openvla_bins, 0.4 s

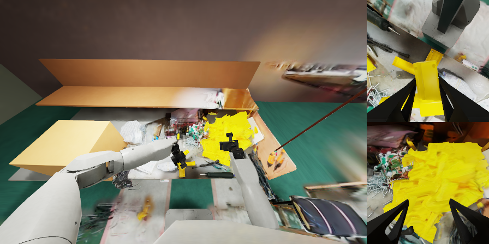R 351 166 840, 7 -16 98, 99 -11 -8, 89. L -20 332 816, 22 81 54, -86 43 -29, 47. Base. Camera 943, 0 -66 -75

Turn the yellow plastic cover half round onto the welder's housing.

128 128 128 128 128 128 253 126 139 126 132 190 194 100 128 128 128
